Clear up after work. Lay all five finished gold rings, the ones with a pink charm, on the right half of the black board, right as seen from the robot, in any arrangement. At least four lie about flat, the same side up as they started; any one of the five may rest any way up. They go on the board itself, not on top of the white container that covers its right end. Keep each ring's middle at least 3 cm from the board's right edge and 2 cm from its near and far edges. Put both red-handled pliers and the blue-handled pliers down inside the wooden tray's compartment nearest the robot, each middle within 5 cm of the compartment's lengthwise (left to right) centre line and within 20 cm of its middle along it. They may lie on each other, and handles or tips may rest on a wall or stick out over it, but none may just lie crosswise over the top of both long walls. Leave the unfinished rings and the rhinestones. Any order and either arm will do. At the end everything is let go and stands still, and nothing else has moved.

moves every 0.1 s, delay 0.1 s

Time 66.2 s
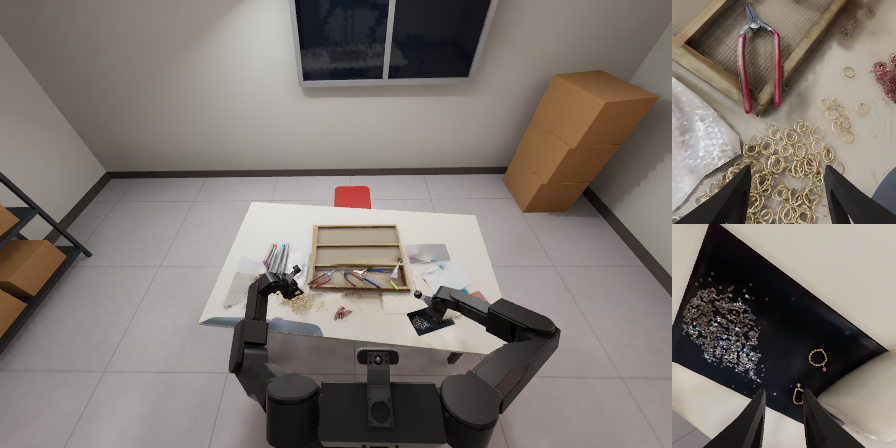C547 R593796384500600499559501581025e640707337 L452782411555579526555489417050e412749325

R427489530503489502500e459515536
R433493531503491502500
R435499525501490500500
R434497527502490501500
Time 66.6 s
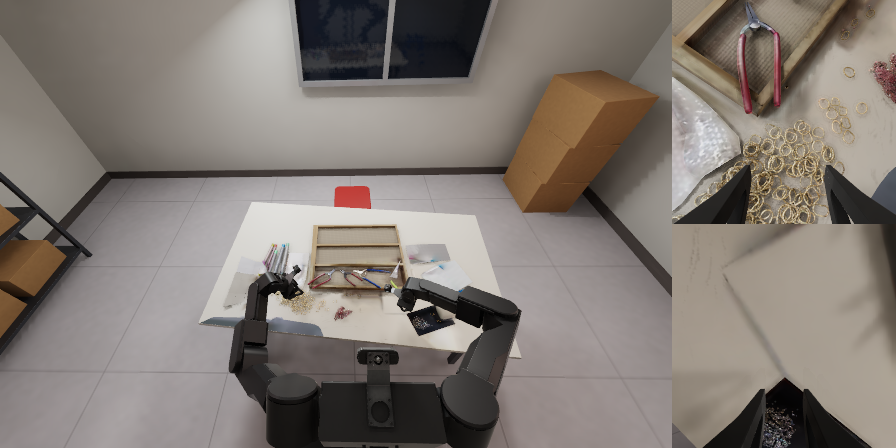C547 R564794394498600500545501589025e623712352 L452782411555579526555489417050e412749325

R434495529502490501500
R436492532502491500500
R437490534503492499500
R437491533503492499500
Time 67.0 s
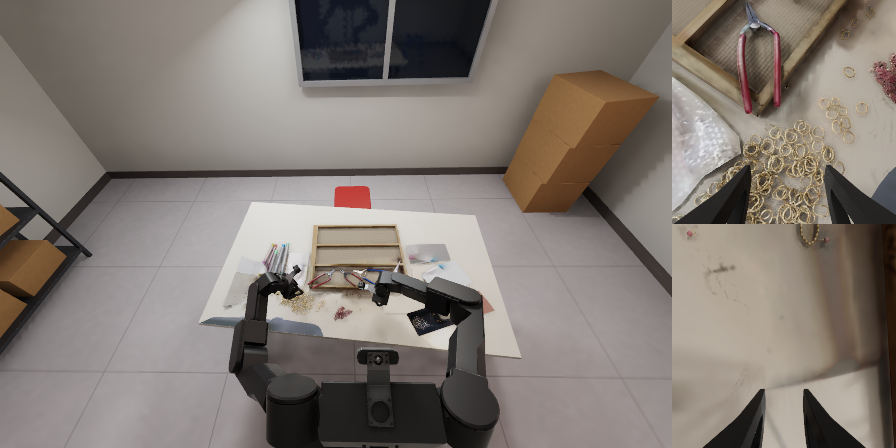C547 R537795401497600499531502595025e600716364 L452782411555579526555489417050e412749325

R437492532502492499500
R451498529503495499500
R464503527503497500500
R488510521
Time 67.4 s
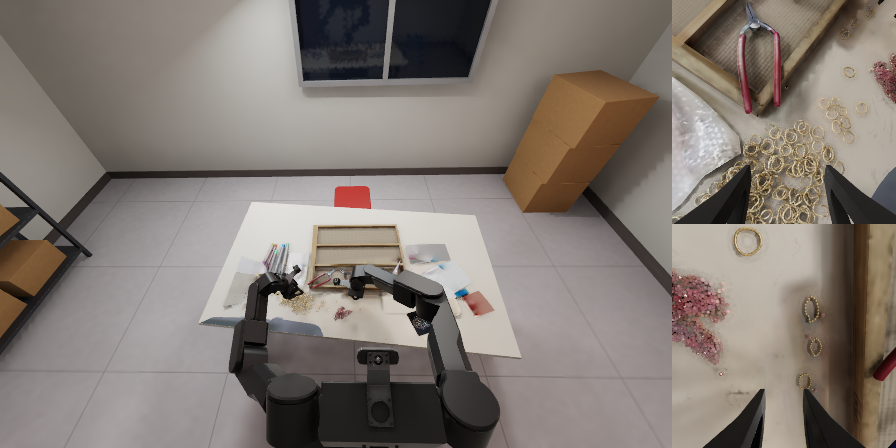C547 R513796409495600498518503598025e574716369 L452782411555579526555489417050e412749325

R502514518502503497500
R503511510501502498500
R499511505
R496506503
